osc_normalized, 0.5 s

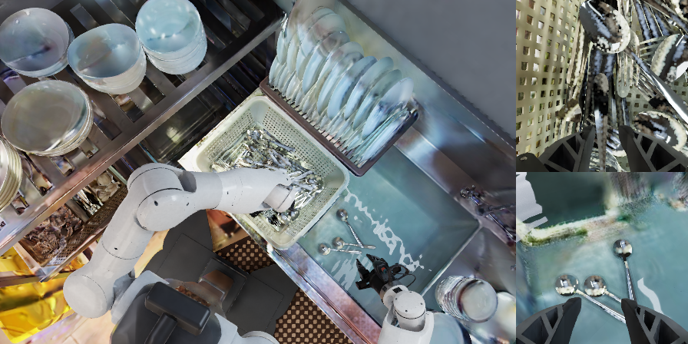R 353 -427 181, 38 45 -81, 77 -64 0, 36. L 380 -35 237, 2 12 -99, 99 -16 1, 21. Camera 233 -88 1367, 19 9 -98, 45 -89 0

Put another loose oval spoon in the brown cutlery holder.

[0.000, 0.000, 0.000, 0.000, 0.000, 0.000, 0.10, 0.002, 0.038, -0.151, -0.018, 0.011, 0.001, 0.57]
